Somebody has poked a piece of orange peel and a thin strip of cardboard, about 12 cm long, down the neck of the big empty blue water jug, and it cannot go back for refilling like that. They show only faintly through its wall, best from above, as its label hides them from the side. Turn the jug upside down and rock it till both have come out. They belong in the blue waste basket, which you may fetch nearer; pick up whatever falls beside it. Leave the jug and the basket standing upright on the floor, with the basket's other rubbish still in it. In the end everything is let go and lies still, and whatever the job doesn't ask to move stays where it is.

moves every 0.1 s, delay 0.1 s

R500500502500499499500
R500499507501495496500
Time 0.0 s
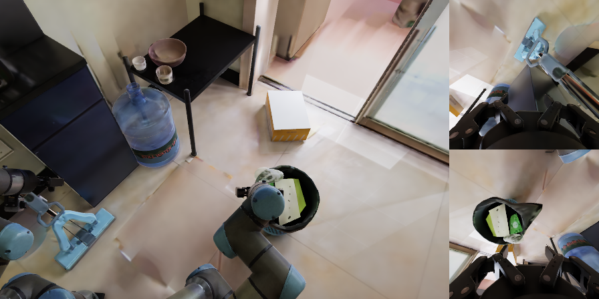C556 R531710353503587550400502503087 L348714359500589545400500501088

R500499514502489492500
R498499522503482488500
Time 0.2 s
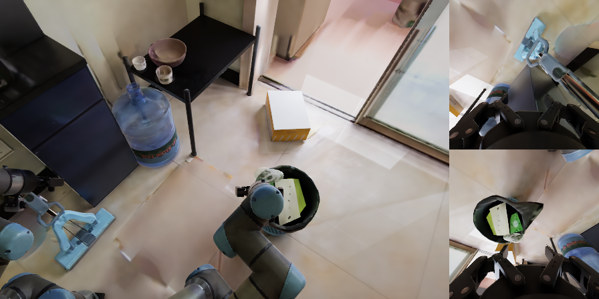C556 R531709354504586551400505499087 L348714359500589545400500501088

R496499530504477484500
R492498537505473480500
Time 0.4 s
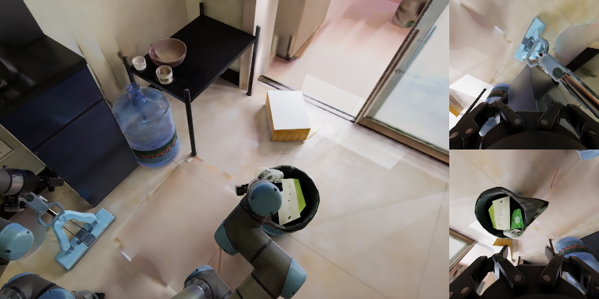C556 R531709358505585553402514487087 L348714359500589545400500501088

R487498542506470477500
R481497546507467475500
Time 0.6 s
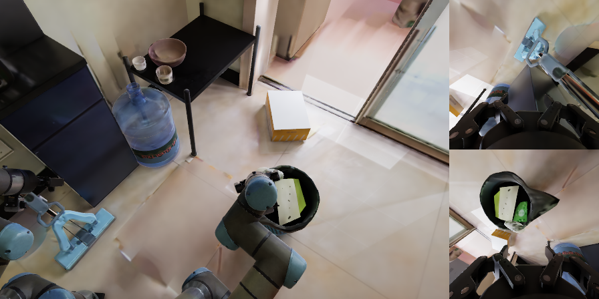C556 R529709366506582557408527471087 L348714359500589545400500501088

R474497548508466473500
R466496550509465472500
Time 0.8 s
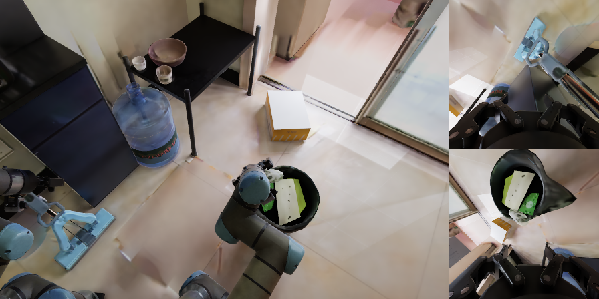C556 R526708374507578562422543454087 L348714359500589545400500501088

R457497549510464470500
R451497546511464470500
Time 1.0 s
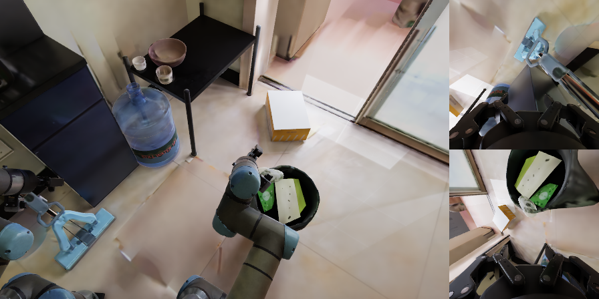C556 R519707384506573568444559442087 L348714359500589545400500501088

R445497541512466470500
R441496536513468471500
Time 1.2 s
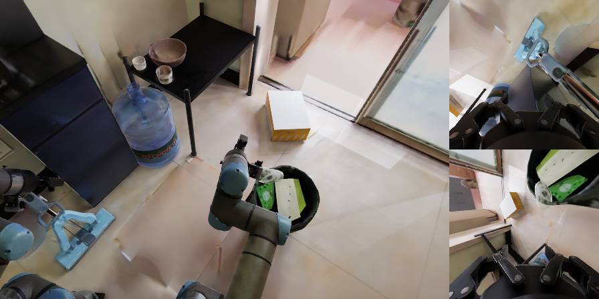C556 R510706392504567574471572436087 L348714359500589545400500501088

R438497530514470472500
R437497524514473473500
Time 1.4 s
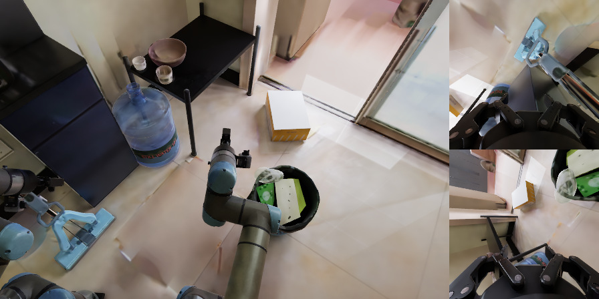C556 R499705399500560580498580440087 L348714359500589545400500501088

R439498517514476476500
R444498512513479478500
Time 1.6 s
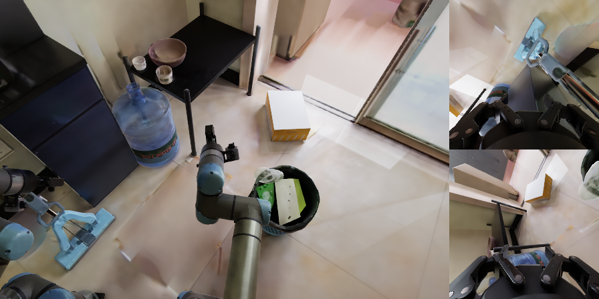C556 R488704404496553585522583449087 L348714359500589545400500501088

R451499507511482482500
R459499504509486485500
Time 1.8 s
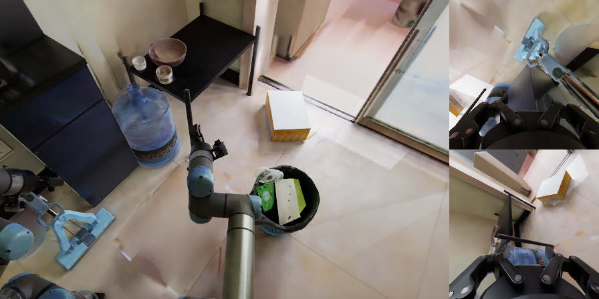C556 R478704406491547588540582460087 L348714359500589545400500501088

R469500501507490489500
R481501500505494493500
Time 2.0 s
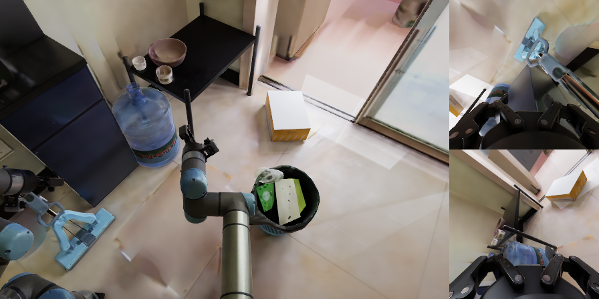C556 R470704406488543589550580468087 L348714359500589545400500501088

R492501500502498497500
R498501500
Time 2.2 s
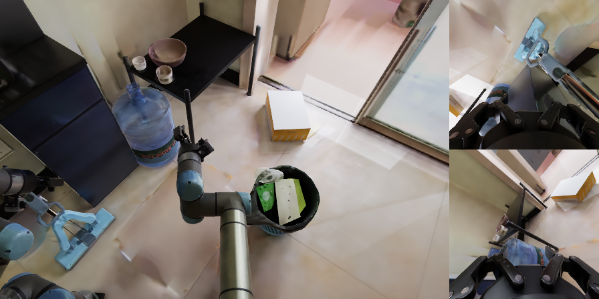C556 R467704406486541590554579472087 L348714359500589545400500501088

hold
hold
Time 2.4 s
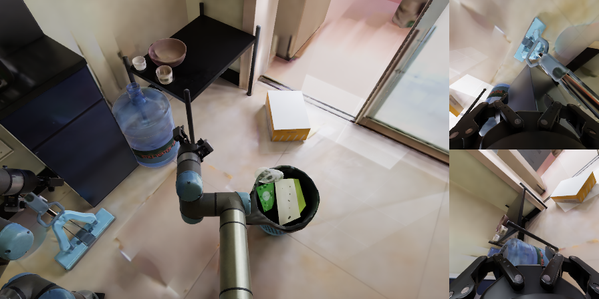C556 R467704406487541590555579472087 L348714359500589545400500501088

hold
R498499504501499499500
R492495512503496496500
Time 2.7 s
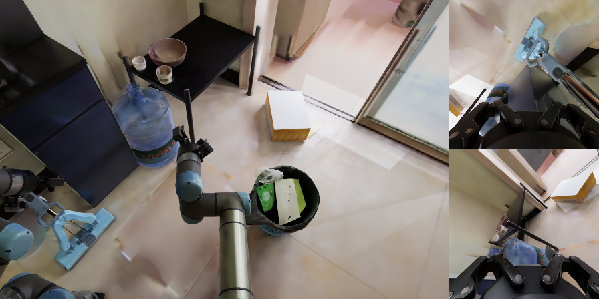C556 R467704407487541590555579472087 L348714359500589545400500501088

R483490523506492492500
R473487534509488487500
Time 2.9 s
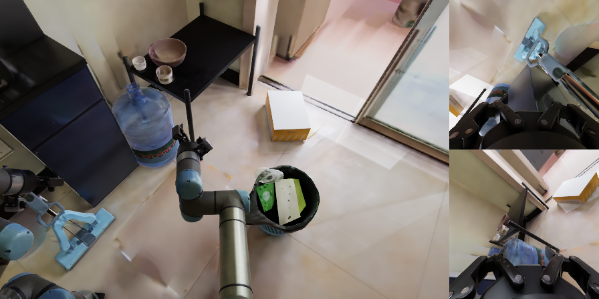C556 R465703409485540591558578475087 L348714359500589545400500501088

R464487543513486483500
R456489549516484480500
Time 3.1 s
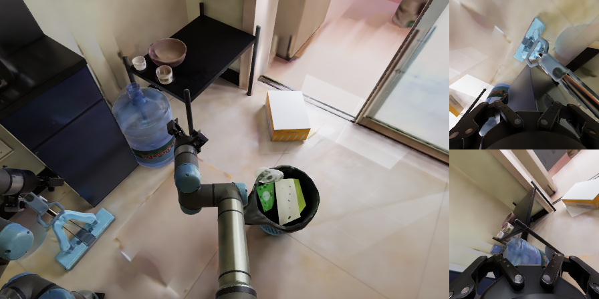C556 R460700416481536592566573485087 L348714359500589545400500501088

R449492552518483478500
R444496552519483477500
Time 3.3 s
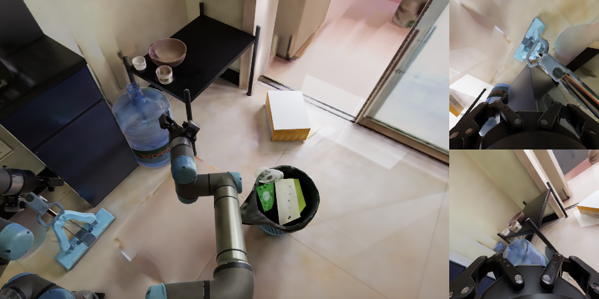C556 R452698425476529593576565499087 L348714359500589545400500501088

R440502549520484477500
R439508545521485477500
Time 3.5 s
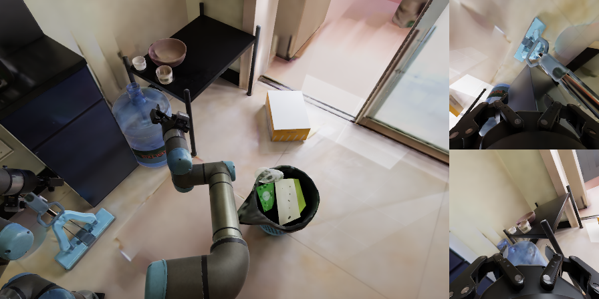C556 R442697435470522593584551515087 L348714359500589545400500501088

R440513538522486478500
R443517532521488479500
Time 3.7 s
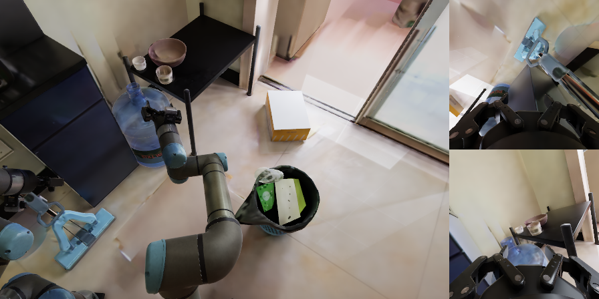C556 R431699444464514592589535529087 L348714359500589545400500501088

R449519524519490482500
R457519518516492485500
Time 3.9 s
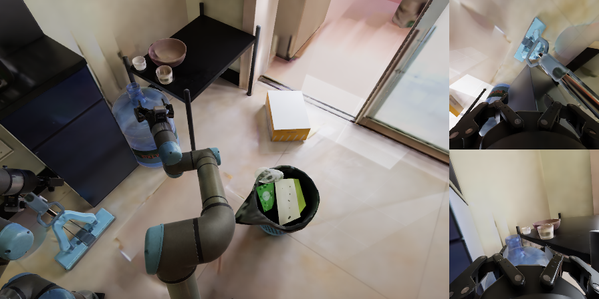C556 R421702449458507591590519540087 L348714359500589545400500501088

R467516512513494489500
R479511506508497493500
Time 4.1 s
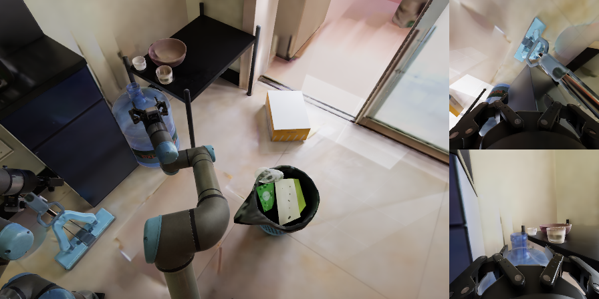C556 R413705453454502589589506545087 L348714359500589545400500501088

R491505502503499497500
R498501500
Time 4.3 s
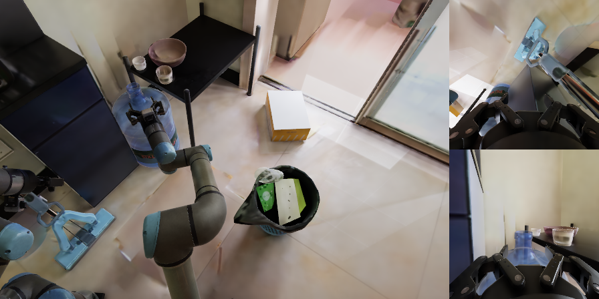C556 R410707454453500588588501547087 L348714359500589545400500501088

hold
hold
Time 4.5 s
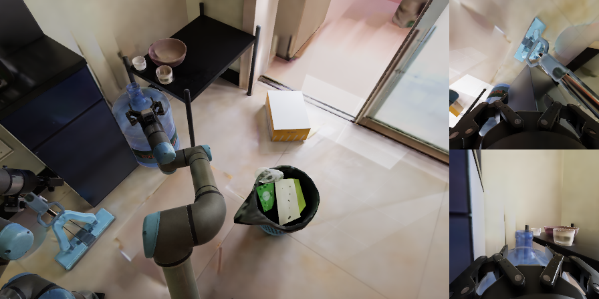C556 R410708454453501588588500547087 L348714359500589545400500501088

hold
R496500505
R493502509
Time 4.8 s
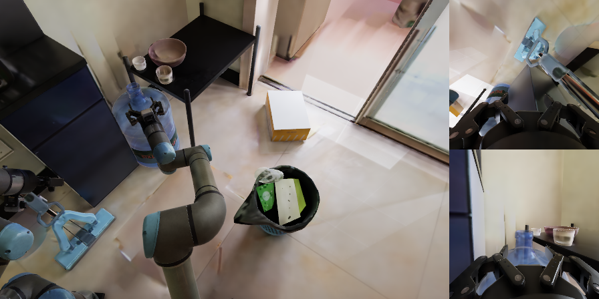C556 R409707454453500588588500547087 L348714359500589545400500501088

R490505513
R490506512501500500500
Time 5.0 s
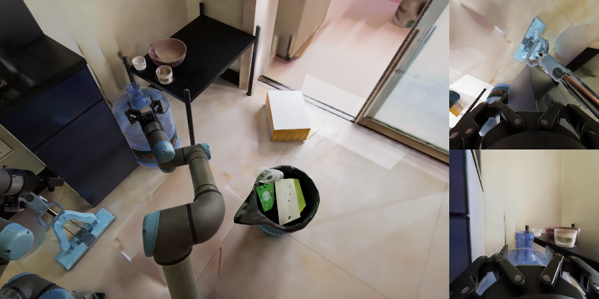C556 R408707456453500588588500547087 L348714359500589545400500501088

R489505513
R492504509
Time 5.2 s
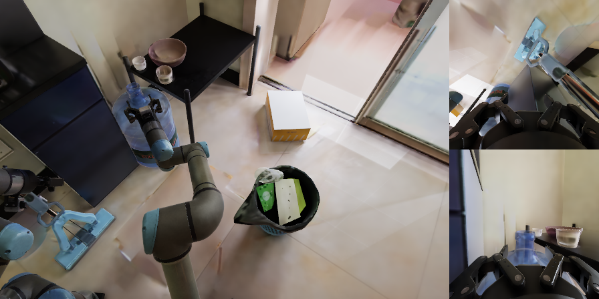C556 R406708458453500588588500547087 L348714359500589545400500501088

R494504509
R494503509
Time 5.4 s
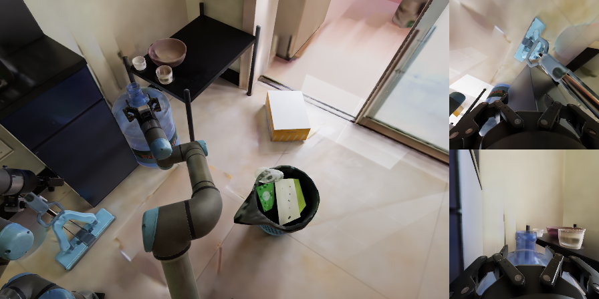C556 R405708460453499588588500547087 L348714359500589545400500501088

R493503511
R494503510
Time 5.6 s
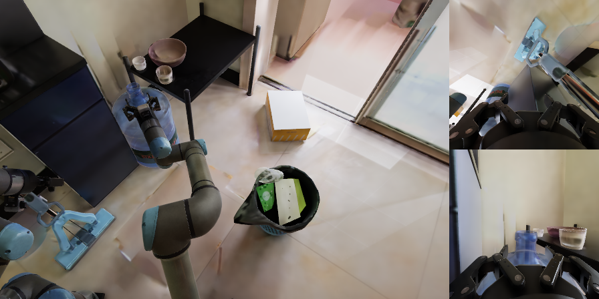C556 R404709462453499588588500547087 L348714359500589545400500501088

R495503509
R495502508
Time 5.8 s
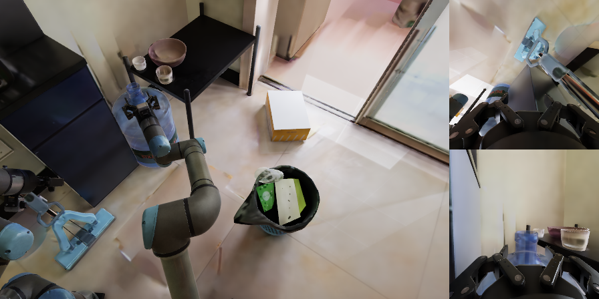C556 R403709463453499588588500547087 L348714359500589545400500501088

R495502508
R496503507
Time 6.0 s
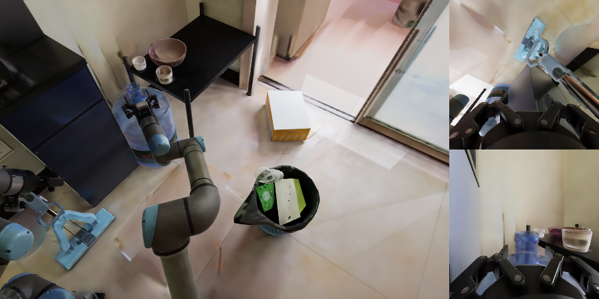C556 R402709465453499588588500547087 L348714359500589545400500501088

R496503506
R497502505
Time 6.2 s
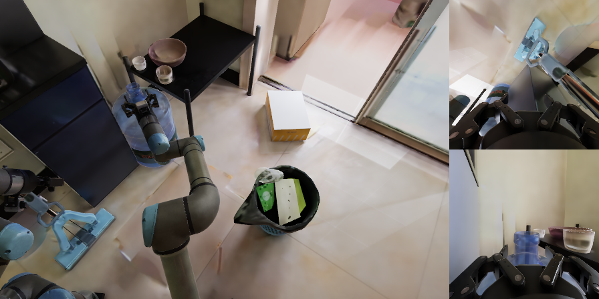C556 R402709466453499588588500547087 L348714359500589545400500501088

R497502505
R497502505
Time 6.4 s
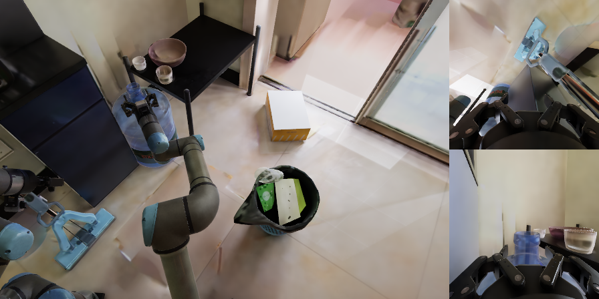C556 R401709467453499588588500547087 L348714359500589545400500501088

R497503504
R497502504
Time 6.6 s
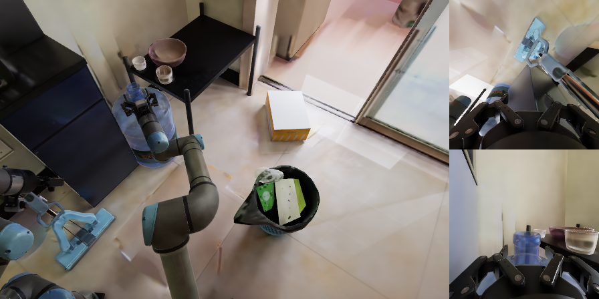C556 R401709468453499588588500547087 L348714359500589545400500501088

R498502503
R498502503
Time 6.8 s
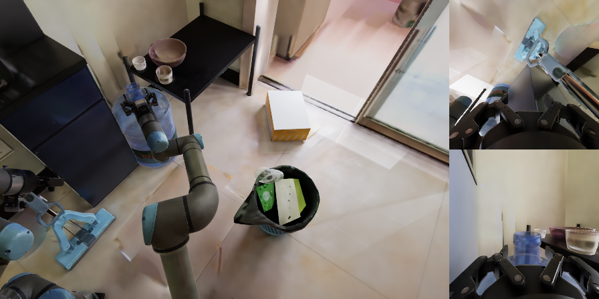C556 R400709469453499588588500547087 L348714359500589545400500501088

R498503503
R498502503
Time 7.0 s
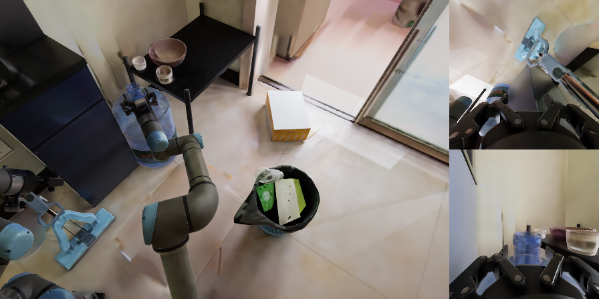C556 R400709469453499588588500547087 L348714359500589545400500501088

R498502503
R499502502
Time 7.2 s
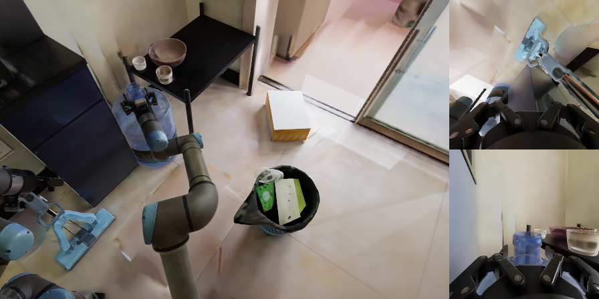C556 R400709470453499588588500547087 L348714359500589545400500501088

R498502502
R498502502
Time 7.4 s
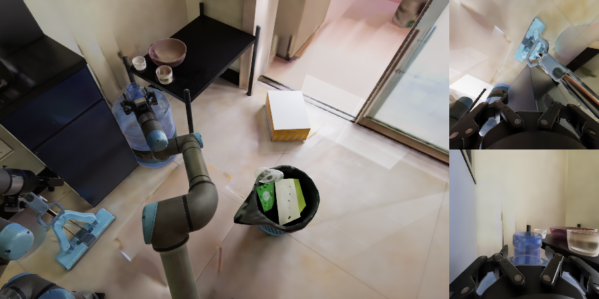C556 R400709470453499588588500547087 L348714359500589545400500501088

R498502503
R499502503
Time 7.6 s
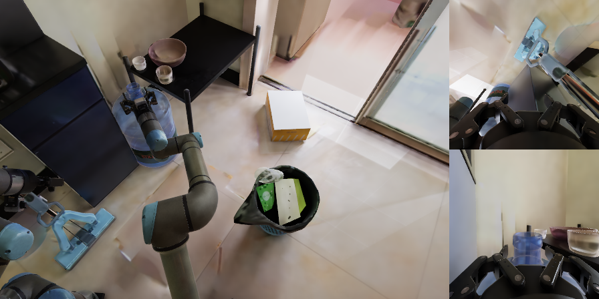C556 R399709470453499588588500547087 L348714359500589545400500501088

R498502503
R499502502499499499460
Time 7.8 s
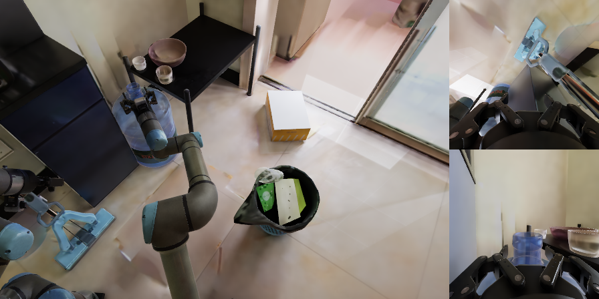C556 R399709471453499588588500547087 L348714359500589545400500501088

R499502502499500499460
R499501501500500500460
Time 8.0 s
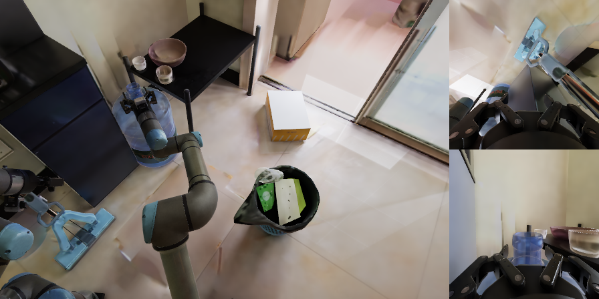C556 R399710471453500588588500547077 L348714359500589545400500501088

R500499501501500500460
R499499500501500500460
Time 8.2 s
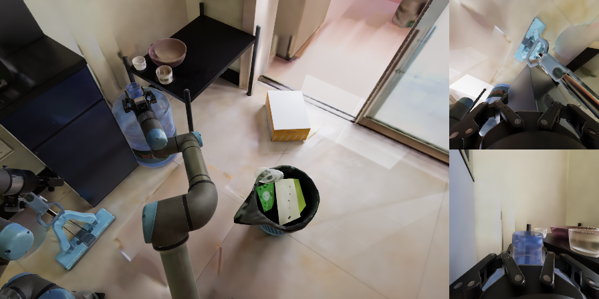C556 R399710471453500588588500547066 L348714359500589545400500501088

R500499499500500500460
R501499500500500500460
